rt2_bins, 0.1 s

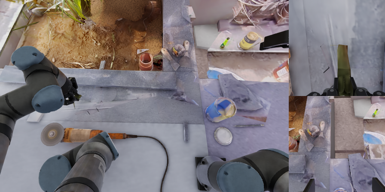R 374 -363 432, 48 2 -88, 0 -100 -2, 88. L 316 349 127, 0 0 -100, 100 -4 0, 21. Camera 76 2 767, 37 3 -93, 4 -100 -1

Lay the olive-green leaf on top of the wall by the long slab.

0 128 128 128 128 128 128 0 127 117 119 128 128 128 254
